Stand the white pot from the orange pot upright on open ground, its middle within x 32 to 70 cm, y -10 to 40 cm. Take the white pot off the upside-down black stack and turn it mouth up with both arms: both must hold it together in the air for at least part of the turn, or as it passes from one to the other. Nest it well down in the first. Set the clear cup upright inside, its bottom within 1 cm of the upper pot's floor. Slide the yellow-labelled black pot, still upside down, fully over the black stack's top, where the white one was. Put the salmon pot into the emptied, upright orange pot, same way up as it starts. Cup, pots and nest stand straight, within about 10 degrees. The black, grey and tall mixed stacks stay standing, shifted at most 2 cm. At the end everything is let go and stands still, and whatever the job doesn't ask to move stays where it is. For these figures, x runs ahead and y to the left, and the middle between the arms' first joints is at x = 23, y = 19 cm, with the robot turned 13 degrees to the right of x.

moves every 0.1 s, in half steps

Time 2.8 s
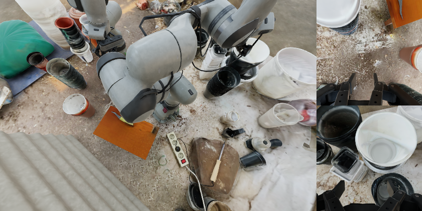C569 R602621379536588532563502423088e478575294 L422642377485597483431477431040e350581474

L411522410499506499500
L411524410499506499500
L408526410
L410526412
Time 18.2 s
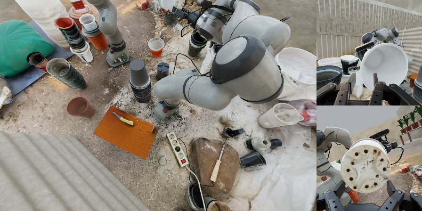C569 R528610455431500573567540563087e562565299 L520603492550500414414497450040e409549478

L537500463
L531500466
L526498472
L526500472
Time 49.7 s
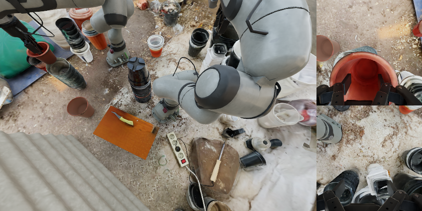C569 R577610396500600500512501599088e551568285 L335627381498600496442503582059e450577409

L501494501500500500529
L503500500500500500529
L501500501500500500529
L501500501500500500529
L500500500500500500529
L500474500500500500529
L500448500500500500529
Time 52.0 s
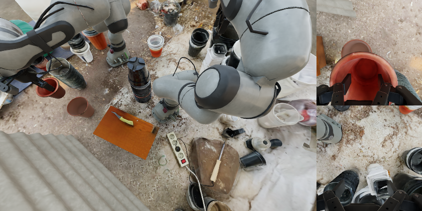C569 R577610396500600500512501599088e551568285 L355644329500600501410500543059e446581403

L544600467499480501529
L540592469499486501529
L529570475499490499529e511514497
L519556482499494499529e506508497
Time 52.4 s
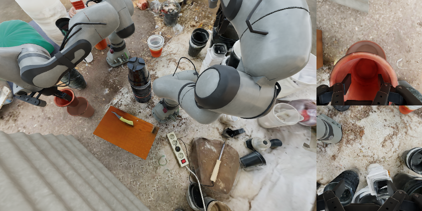C569 R577610396500600500512501599088e551568285 L363660323499600501406499534059e451586402

L505524491499496499529
L501506496497498500529
L499496499500500500529
L500498500500500500529
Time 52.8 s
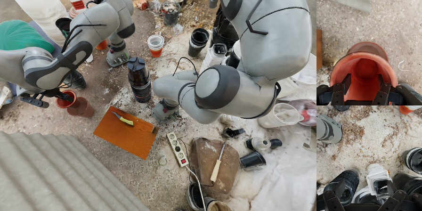C569 R577610396500600500512501599088e551568285 L364663322500600500405499532059e451587402

L500500500500500500529
L500500500500500500529
L500500500500500500529
L498524496500500500529
L498548493500500500529
L497576492500500500529
L497584494499500501529
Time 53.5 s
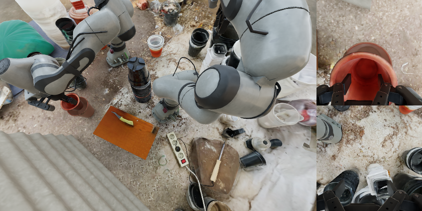C569 R577610396500600500512501599088e551568285 L364672322500600501405500532059e451589400

L498570496499500501529
L499552499499500501529
L500536497499500499529
L497534497499500499529
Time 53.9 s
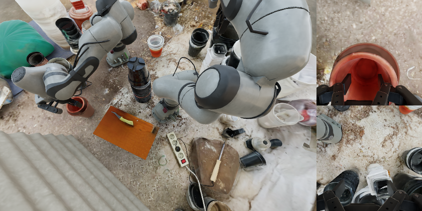C569 R577610396500600500512501599088e551568285 L364685322500600500405500533059e452594398

L496534499500500500529
L499534499500500500529
L500520497500500500529
L499506499500500500529
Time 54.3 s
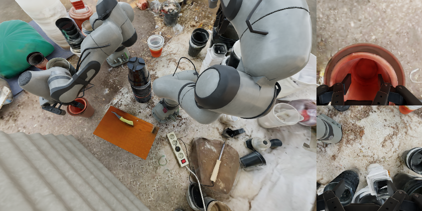C569 R577610396500600500512501599088e551568285 L364690322500600501406500533059e452596397

L499498499500500500529
L500498500500500500529
L500500500500500500529
L500500500500500500529
L500500500500500500496
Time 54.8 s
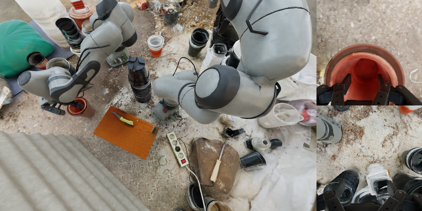C569 R577610396500600500512501599088e551568285 L364690321500600501406500533059e452596397

hold
hold
hold
L500480500500500500487
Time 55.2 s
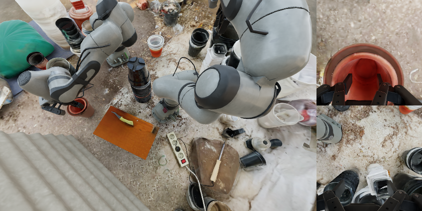C569 R577610396500600500512501599088e551568285 L364689321500600500406500533054e452595397

L500462500500500500491
L501440501500500500493
L501434501
L501416501
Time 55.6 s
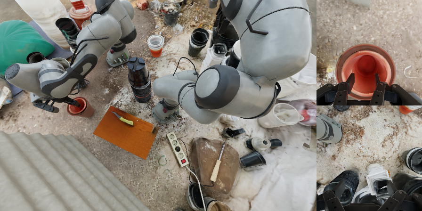C569 R577610396500600500512501599088e551568285 L363677321499600500406499533046e452591399

L501400501
L503392503
L503394503
L501420501
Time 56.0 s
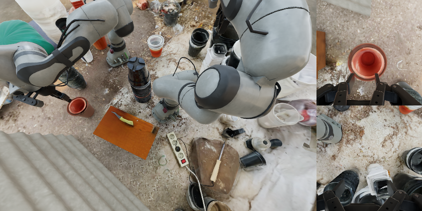C569 R577610396500600500512501599088e551568285 L364655321500600500406500533046e450585403

L500438500
L499474501
L499494501
L499504501
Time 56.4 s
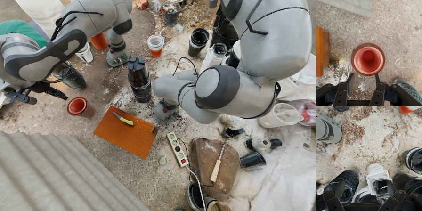C569 R577610396500600500512501599088e551568285 L364649321500600500406500533046e449582404

hold
hold
hold
hold
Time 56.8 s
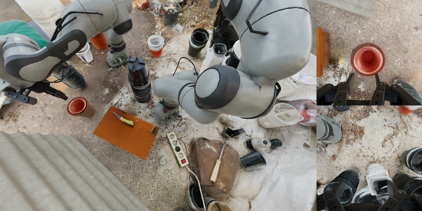C569 R577610396500600500512501599088e551568285 L364650321500600500406500533046e449582404

hold
hold
hold
hold
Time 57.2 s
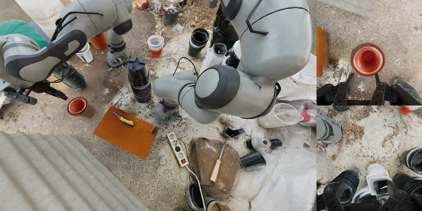C569 R577610396500600500512501599088e551568285 L364650321499600500406499533046e449582404

hold
hold
hold
hold
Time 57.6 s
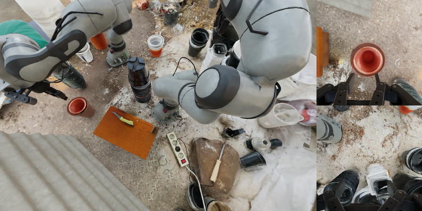C569 R577610396500600500512501599088e551568285 L364650321500600500406499533046e449582404

done
